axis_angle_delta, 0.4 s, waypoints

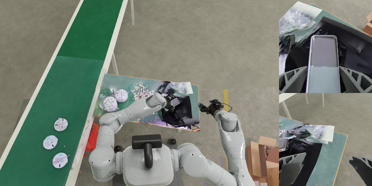R 389 -442 219, 80 15 -58, 16 -99 -3, 79. L 436 -223 128, 28 -55 -78, -88 -47 2, 49. Camera -105 27 1299, 49 -1 -87, -5 -100 -2

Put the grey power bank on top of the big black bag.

right position: 0.0 0.0 0.0
left position: 0.2 -4.9 -0.4; rotation: 0.08 -0.89 0.45 1.1; gripper: 0.7
